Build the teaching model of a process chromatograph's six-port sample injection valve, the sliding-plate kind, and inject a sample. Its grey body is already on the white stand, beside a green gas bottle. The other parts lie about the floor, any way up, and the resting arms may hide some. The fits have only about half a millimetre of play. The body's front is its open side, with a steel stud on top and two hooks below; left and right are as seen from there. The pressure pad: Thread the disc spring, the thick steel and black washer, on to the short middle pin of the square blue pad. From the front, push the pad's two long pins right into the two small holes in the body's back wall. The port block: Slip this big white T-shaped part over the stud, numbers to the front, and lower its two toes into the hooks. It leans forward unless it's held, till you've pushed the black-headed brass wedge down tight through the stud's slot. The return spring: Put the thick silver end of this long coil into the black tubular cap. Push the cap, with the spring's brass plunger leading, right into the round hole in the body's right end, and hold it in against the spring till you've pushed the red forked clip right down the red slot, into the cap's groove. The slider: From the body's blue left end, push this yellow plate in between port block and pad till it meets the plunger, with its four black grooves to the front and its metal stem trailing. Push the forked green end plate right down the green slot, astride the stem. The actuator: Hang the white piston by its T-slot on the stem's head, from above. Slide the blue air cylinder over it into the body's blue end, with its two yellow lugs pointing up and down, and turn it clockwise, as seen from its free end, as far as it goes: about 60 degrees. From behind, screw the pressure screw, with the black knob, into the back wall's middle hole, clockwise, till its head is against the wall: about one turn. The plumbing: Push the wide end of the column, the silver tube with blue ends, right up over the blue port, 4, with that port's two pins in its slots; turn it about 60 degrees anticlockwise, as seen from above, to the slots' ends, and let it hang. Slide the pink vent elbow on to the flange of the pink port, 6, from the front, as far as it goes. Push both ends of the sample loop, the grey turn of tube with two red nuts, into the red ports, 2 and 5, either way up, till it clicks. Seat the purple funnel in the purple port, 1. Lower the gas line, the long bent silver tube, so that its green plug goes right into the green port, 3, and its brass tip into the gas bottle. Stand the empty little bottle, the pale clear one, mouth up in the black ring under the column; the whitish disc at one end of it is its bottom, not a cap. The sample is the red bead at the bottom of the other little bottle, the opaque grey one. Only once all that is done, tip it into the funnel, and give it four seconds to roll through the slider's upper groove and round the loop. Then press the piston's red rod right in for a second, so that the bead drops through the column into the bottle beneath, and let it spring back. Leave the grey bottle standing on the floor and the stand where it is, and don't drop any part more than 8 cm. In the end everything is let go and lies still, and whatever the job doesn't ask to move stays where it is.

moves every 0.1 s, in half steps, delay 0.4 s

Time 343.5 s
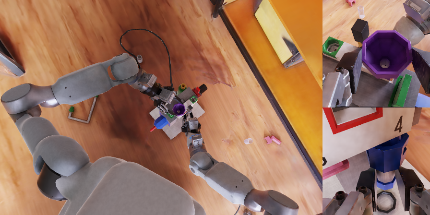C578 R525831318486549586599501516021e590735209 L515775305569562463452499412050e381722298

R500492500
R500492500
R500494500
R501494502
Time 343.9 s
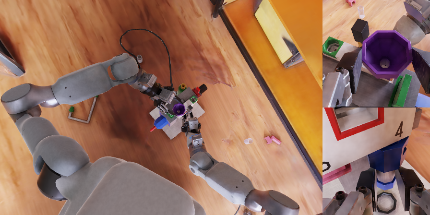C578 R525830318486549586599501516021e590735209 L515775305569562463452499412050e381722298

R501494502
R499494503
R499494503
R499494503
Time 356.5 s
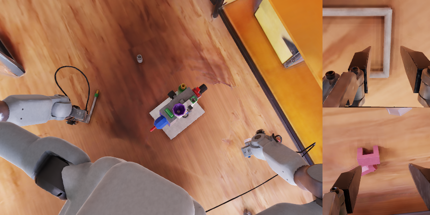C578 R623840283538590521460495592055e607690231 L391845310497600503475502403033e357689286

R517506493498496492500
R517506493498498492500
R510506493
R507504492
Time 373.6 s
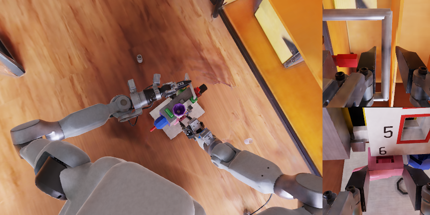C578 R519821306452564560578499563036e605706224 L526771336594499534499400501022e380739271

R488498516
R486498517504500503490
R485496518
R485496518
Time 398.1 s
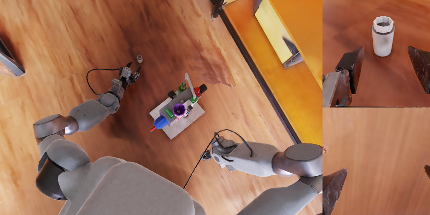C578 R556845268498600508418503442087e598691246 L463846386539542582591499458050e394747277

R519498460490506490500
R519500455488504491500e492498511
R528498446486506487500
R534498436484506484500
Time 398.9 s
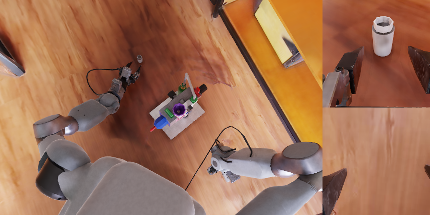C578 R567844247515598489414508450087e597691248 L463846386539542582591499458050e394747277

R526498463490504490500
R520500462490504490500
R529498448485506485500e478512523
R533500434482506485500e473514526
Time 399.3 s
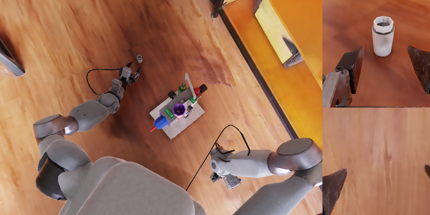C578 R572844237522595479412510454087e595691251 L463846386539542582591499458050e394747277

R524500464492502489500
R525500462490504490500
R529498448486508487500
R536498437484508484500
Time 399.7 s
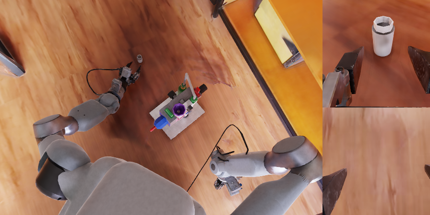C578 R577844226529590468411513457087e593693253 L463846386539542582591499458050e394747277

R522500461490504490500e481514515
R522500461490504490500e478514519
R530498450486506487500
R535498440483506486500
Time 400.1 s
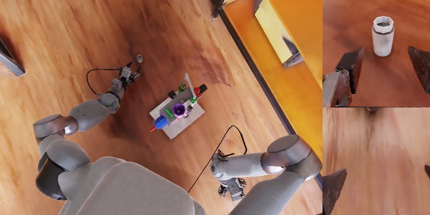C578 R583844216535584459410518460087e591697254 L463846386539542582591499458050e394747277

R523500463490504490500
R519500472493502492500
R516500471492502493500
R517498468491502491500e486516508
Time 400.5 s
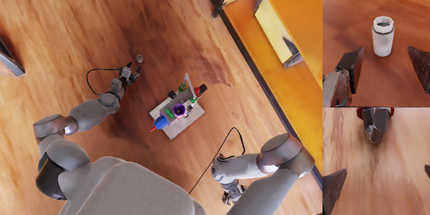C578 R588843206539577450410522463087e588701255 L463846386539542582591499458050e394747277

R514500476493502492500e484514509
R512500484495502496500
R511498487495502496500
R507498487
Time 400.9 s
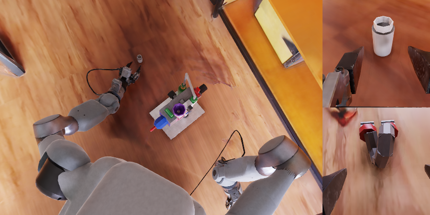C578 R592843198542571444410525464087e587704254 L463846386539542582591499458050e394747277

R507500487496500497500
R508500486495502496500
R509498488495502496500
R506498494
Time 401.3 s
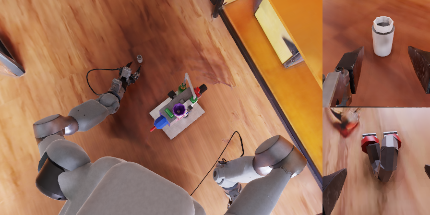C578 R594843195543568441410527465088e585707255 L463846386539542582591499458050e394747277

hold
hold
hold
hold
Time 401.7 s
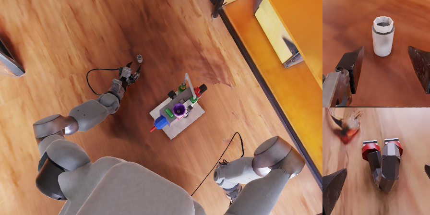C578 R596843192544566439410528465088e585709254 L463846386539542582591499458050e395747277

hold
R513520482494494494500 L505506509500486500500
R522538465489490488500 L510512515498474501500
R518536465488490491500 L520508512499480498500
R518530474495494496500 L515508524500478500500
R521526480 L505514529499472503500
R515518482 L518508520499480498500
R509510488 L507506521500492500500
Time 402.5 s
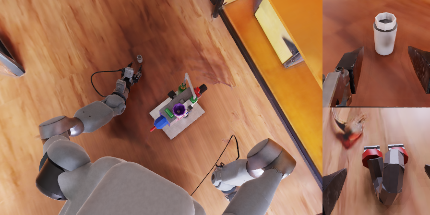C578 R599847188550560437413530460088e581716253 L465848387530543585595499468050e400750276

R506508494 L493508524
R503506494 L496508523
R504504495 L501508518
R504504495 L500506516
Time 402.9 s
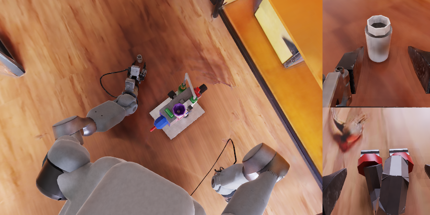C578 R602851184552558438415531458088e579721250 L468851391517543588598499481050e410754277

R503504496 L498502513
L500502512
L500504513
L500504513
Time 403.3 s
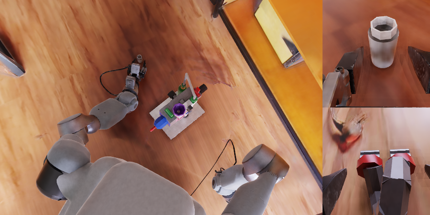C578 R603852183552558438415531458088e579722250 L467852394516544589598500482050e414754279

R500500500500502500460 L498500508500498500460
R500500500500502500460 L497500504500498500460
R500500500500500500460 L500498500500498500462
R500500500500500500460 L501498502499500498477
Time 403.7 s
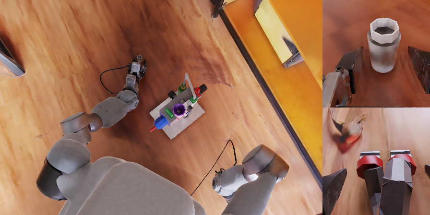C578 R603853183552558438415531458088e579722249 L468853396516544589598500482050e416754280

R500500500500500500460 L501498502501500497477
R500500500500500500460 L496498502502500499477
hold
hold
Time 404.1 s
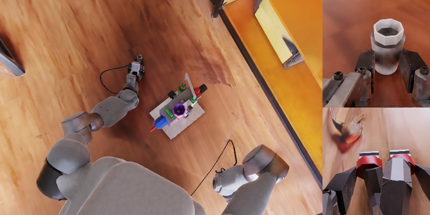C578 R603853183552558437415531458064e580722249 L468853397516544589598500483024e417754281

hold
hold
R500488500
R500476500
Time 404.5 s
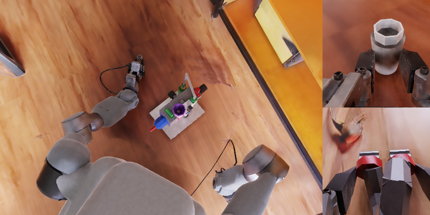C578 R603853183552558437415531458064e580722250 L468853397516543589598499482024e417754281

R497452504504506500490
R495434507508510498490
R498442508506508499490
R489468513512516498490
R483484519519526494490e525456500
R480488529523530492490e526454497
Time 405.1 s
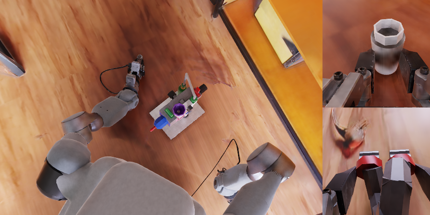C578 R602846183550560437414532461064e583717251 L468853397516543589598499482024e417754281

R478488535522530495490
R477484537519532497490
R473484542518534495490
R471486548518536495490
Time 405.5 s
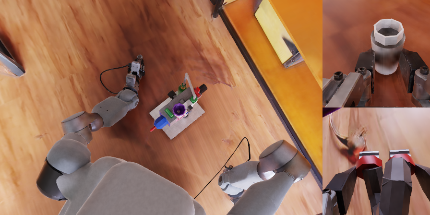C578 R600840186544565437411539478064e589706251 L468853397516543589598499482024e417754281

R471484548513536495490
R471484552513536495490 L500488500
R472486556513534495490 L500478500
R477486549509532495490e506472499 L507452496501502502490
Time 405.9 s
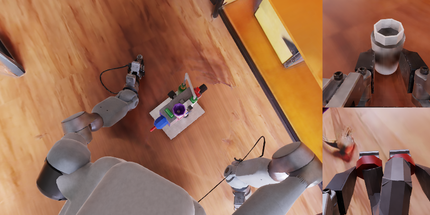C578 R595837193531572437410544505064e595697249 L468853397516543589598499482024e417754281

R480488543505528497490e504478503 L517432489503506501490
R484490541505522497490 L522426486504510498490
R482488542505524497490 L533438468505518502490
R481488540503528496490 L540446456509524504490
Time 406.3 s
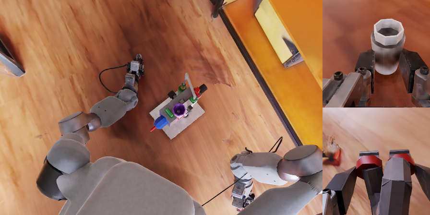C578 R589834202517576437417545532064e599690246 L466850397515543589598500483024e413753280

R485490540503524496490 L535460451506522503490
R483490539504524498490 L533458452507522505490
R481488540503526496490 L535452451508526507490
R484488538501524497490 L534458454506524503490
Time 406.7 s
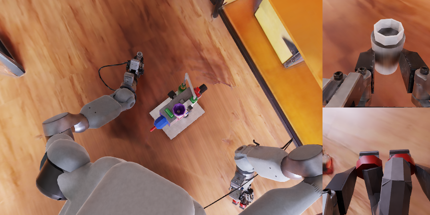C578 R584832209506577437425546549064e600687246 L469837393523540589596503474024e400749279

R482488542502524499490 L534458454506522503490e462480489
R481488540501526497490 L537454450507524505490e462478489
R484490538501524497490 L531456456507522505490
R484490538499524498490 L529454457509524504490
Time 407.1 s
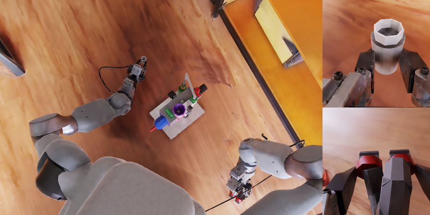C578 R580830216496578437437547562064e601685244 L475828384535537586591509459024e390744277

R483488539497528499490 L534454450507526505490
R483490539499524498490 L531458453507522505490
R483490536499524498490e497496504 L534456454507522505490
R480488538497526499490 L536454449507526505490
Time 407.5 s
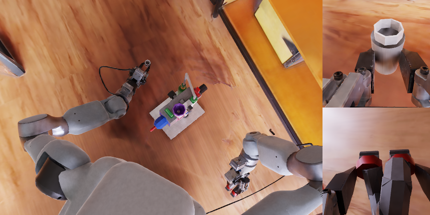C578 R575827223485578439450547572064e601684244 L481820376548533581582516445024e383739277

R488490536497522499490 L530456454507524505490
R484490538497524499490 L530456454507522505490
R480488538496526500490 L534454450507524505490
R484490534496524500490 L531456453506522503490
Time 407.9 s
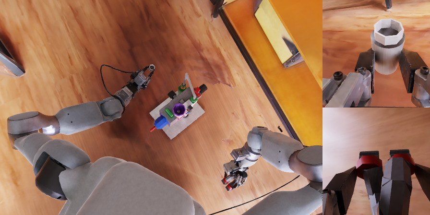C578 R571825231473577441465549580064e601684243 L487811367560531574571523433024e377733278

R484492534496524500490 L530456454507522505490
R481490536494526501490 L532454451508526507490
R482490535496524502490 L531456456507524505490e483474502
R484490534496524502490 L532452458509522504490e485476501
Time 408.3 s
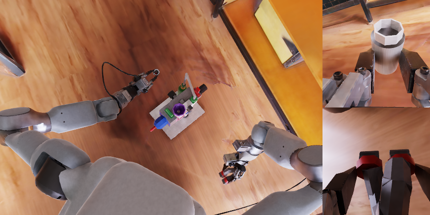C578 R567823238463575445480552583064e601685243 L492802358570530565558530424024e371726281

R481488533492526502490 L531450453509524504490
R483492532494524501490 L529454457506522503490
R483492532495524503490 L530452459507522505490
R480488534493526504490 L531450453510524506490
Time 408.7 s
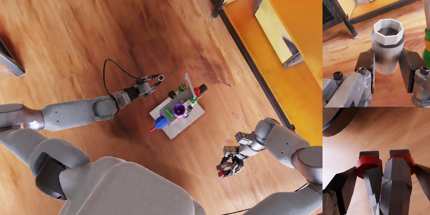C578 R563821245453572450494554584064e602686242 L498794349579530554542538417024e368720283

R483490532493522504490e496506505 L530450459509522504490
R483490532494522506490e496506505 L531452456507522505490
R483492532491524505490 L531448453509524504490
R485492526493522504490 L531450456508522502490
